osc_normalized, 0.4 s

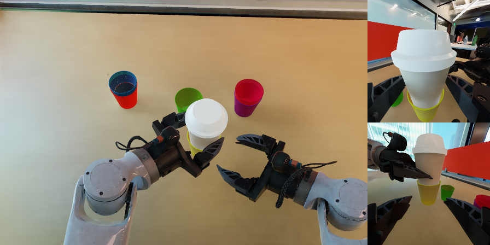R 396 -51 141, 50 84 -21, 86 -51 -1, 79. L 440 6 184, 63 -75 -21, -77 -64 0, 72. Camera 102 48 813, 49 2 -87, 3 -100 0

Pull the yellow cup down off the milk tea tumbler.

[0.058, 0.097, -0.025, 0.000, -0.011, 0.013, -1.00, -0.001, 0.000, -0.007, 0.003, 0.004, -0.002, 0.21]
